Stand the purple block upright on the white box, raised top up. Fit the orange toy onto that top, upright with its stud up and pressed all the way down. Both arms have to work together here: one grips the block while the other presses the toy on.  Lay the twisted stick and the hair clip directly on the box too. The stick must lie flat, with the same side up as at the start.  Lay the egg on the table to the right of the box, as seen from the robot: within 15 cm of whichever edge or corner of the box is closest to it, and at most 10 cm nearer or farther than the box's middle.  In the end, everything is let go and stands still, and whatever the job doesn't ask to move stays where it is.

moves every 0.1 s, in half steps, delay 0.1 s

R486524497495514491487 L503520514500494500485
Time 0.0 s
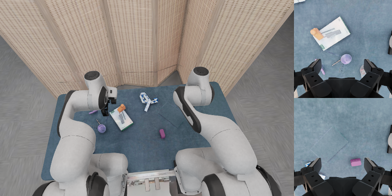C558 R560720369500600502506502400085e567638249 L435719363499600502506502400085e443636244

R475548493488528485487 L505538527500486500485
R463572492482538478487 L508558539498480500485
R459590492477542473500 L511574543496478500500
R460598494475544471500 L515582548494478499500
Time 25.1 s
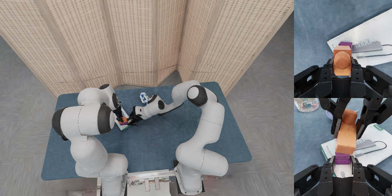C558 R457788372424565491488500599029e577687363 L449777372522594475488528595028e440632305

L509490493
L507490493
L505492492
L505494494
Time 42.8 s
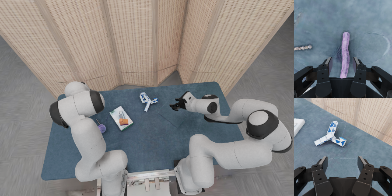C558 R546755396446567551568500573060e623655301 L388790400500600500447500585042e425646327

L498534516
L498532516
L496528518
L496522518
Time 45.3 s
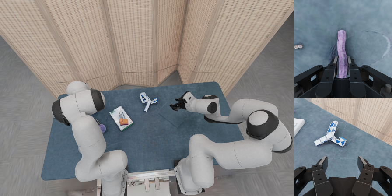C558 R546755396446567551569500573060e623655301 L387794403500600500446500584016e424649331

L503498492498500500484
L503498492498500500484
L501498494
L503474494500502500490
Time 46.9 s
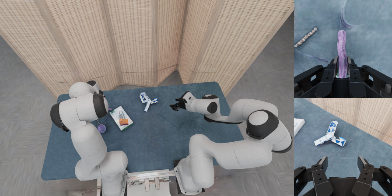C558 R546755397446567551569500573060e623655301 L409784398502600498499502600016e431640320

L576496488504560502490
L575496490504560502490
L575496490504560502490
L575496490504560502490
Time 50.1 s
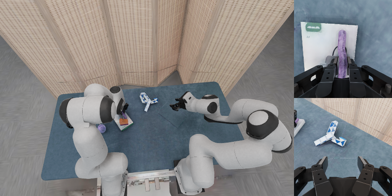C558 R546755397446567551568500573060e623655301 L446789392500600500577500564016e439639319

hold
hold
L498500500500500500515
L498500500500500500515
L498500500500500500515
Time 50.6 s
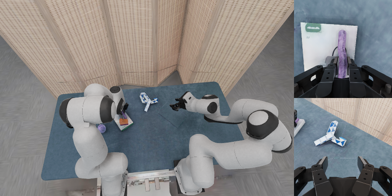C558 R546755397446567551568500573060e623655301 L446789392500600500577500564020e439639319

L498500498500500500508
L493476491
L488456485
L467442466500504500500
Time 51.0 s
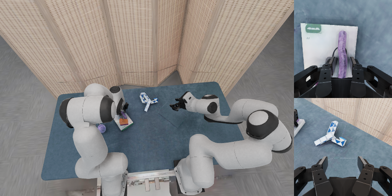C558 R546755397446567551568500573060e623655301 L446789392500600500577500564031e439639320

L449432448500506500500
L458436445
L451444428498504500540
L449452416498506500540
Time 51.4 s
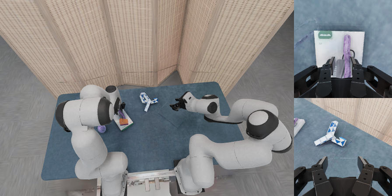C558 R546755397446567551568500573060e623655301 L439785391500600501580500560031e438636314

L447458412498506500540
L441460407498506498540
L439460407500504498529
L441460409500504498517
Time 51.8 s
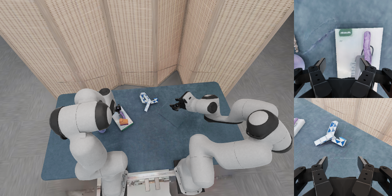C558 R546755397446567551568500573060e623655301 L430782382499600500583501556074e437633307

L441460409500504498505
L445460412500506498500
L451462416
L469466432
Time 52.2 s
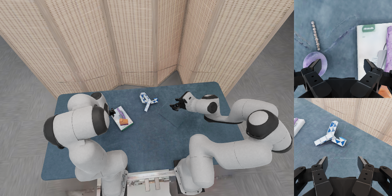C558 R546755397446567551568500573060e623655301 L419780372499600499585501552085e436631300

L478468437500502498500
L484470444
L486472446500502498500
L485474450
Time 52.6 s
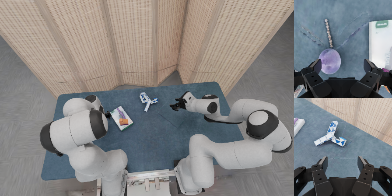C558 R546755397446567551568500573060e623655301 L413778367499600499586501551085e436630294

L489476453500502498500
L492476457
L496476459
L498476460
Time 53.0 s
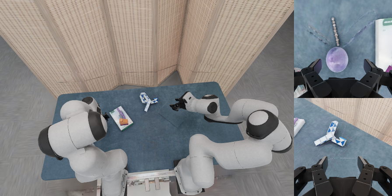C558 R546755397446567551568500573060e623655301 L409778363499600500587501549085e436629292

L498476460
L498476462500500498500
L502478466
L505478470
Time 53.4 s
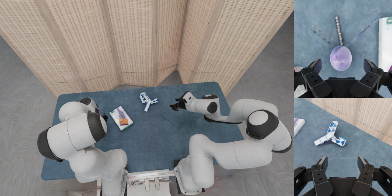C558 R546755397446567551568500573060e623655301 L407777362500600500587501549085e436629291

L509480473
L511480473
L511480473
L511480473
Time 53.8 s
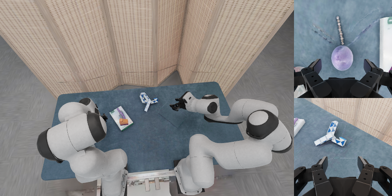C558 R546755397446567551568500573060e623655301 L407777361500600499587501549085e436629290

L508480479
L505480490
L502482500
L501486506
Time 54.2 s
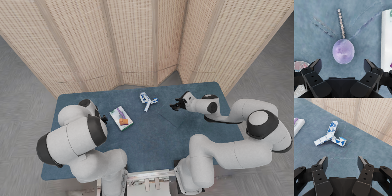C558 R546755396446567551568500573060e623655301 L408776357500600498587501549085e437629286

L501494508
L501500506
L502504504
L502506504
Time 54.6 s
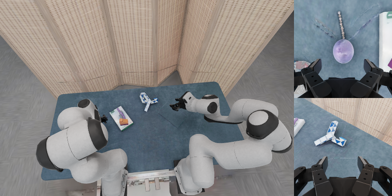C558 R546755396446567551568500573060e623655301 L408774357500600500587500549085e438628283

L502506504
L502506504
L500506504
L498506502
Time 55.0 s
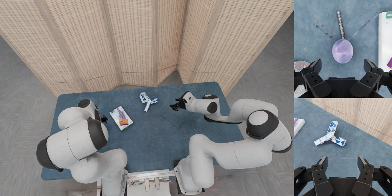C558 R546755396446567551568500573060e623655301 L409774358500600500587500549085e438628283

L498506502
L498506502
L498506502
L495526506500508500500
L495548510500516500500
L493564513500514500500
L493570513500510500500
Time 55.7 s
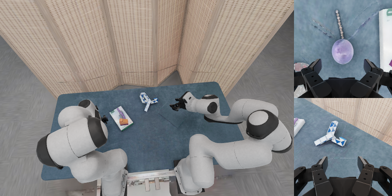C558 R546755396446567551568500573060e623655301 L409777357500600500589500545085e437629287

L493560513500506500500
L492550515
L494538515
L494530515
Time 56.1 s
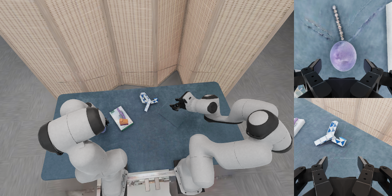C558 R546755396446567551568500573060e623655301 L408786357501600498591500542085e433631298

L497524514
L499520514
L499514514
L501514514
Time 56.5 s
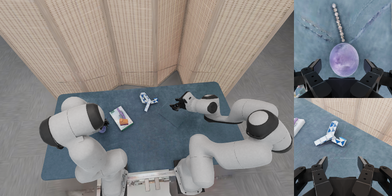C558 R546755396446567551568500573060e623655301 L408789357501600498591500542085e431632302

L501516514
L501516514
L501512514
L501508514
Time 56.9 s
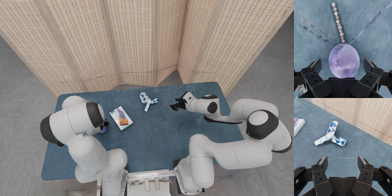C558 R546755396446567551568500573060e623655301 L408791357501600498591500542085e430633305

L499504514
L499500514
L501500512
L501500508
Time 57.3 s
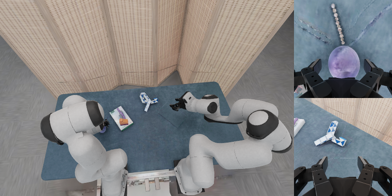C558 R546755396446567551568500573060e623655301 L407792358501600499591500542085e430634307

L502500504
hold
hold
hold
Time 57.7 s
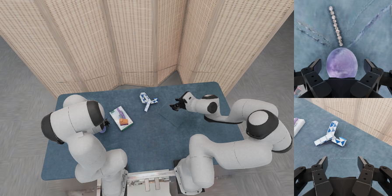C558 R546755396446567551568500573060e623655301 L408792359500600500591500542085e430634307

hold
L498500498500500502460
L498500498500500502460
L500500498500500500460
L502500498500500500460
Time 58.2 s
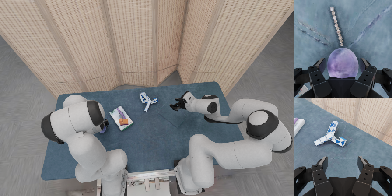C558 R546755396446567551568500573060e623655301 L407792359500600500591500542069e430634307

L502500498500500500460
L502500498500500500460
L502500498500500500460
hold
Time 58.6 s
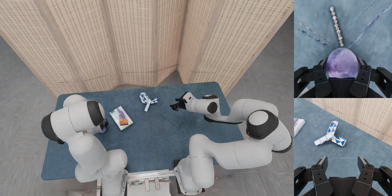C558 R546755396446567551568500573060e623655301 L407792359500600500591500542056e430634307

L502472498
L502442498
L500406498500504500490
L500370498500508500490
L502346498502512500490
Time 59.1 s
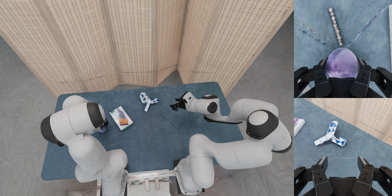C558 R546755396446567551568500573060e623655301 L408788360500600499592500540056e432632302

L508338497504514500490
L530358497504514500490
L553384498504516500490
L580424502502518500490
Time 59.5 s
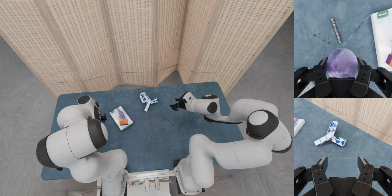C558 R546755396446567551568500573060e623655301 L409769362500600499593500536056e438628283

L596458506500518500490
L594480504498512498490
L596490504498510498490
L598492506498508496490
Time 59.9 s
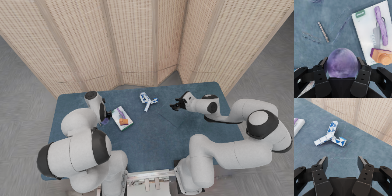C558 R546755396446567551568500573060e623655301 L421763365498600500596501527056e442628275

L594494508498508496490
L597494510498508496490
L597496514498508496490
L593498518498506496490
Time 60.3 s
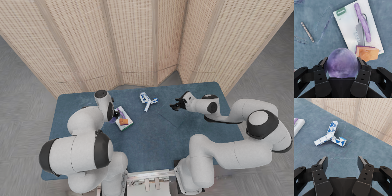C558 R546755396446567551568500573060e623655301 L434763367499600500598501521056e443628275

L594500524498508496490
L598502528498508496490
L596504528498508496490
L597506530498506496490
